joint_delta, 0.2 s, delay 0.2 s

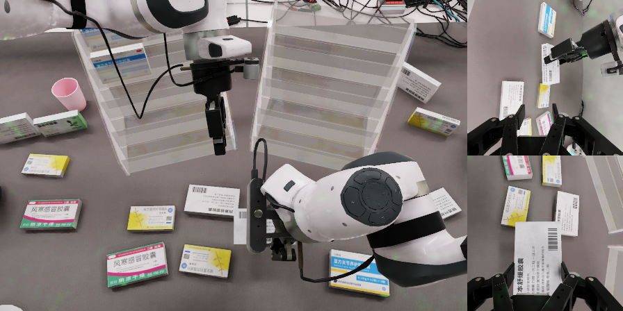R joints 41 8 19 -147 -48 172 16, 210 -50 115, 22 28 -93, 97 -2 23, 74. L joints -21 35 -25 -87 -17 93 48, 348 50 220, -64 -8 -76, -76 0 64, 50. Camera -23 2 799, 52 3 -86, 0 -100 -4

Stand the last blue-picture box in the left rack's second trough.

R623540424629163338784490 L500500500500500500500499
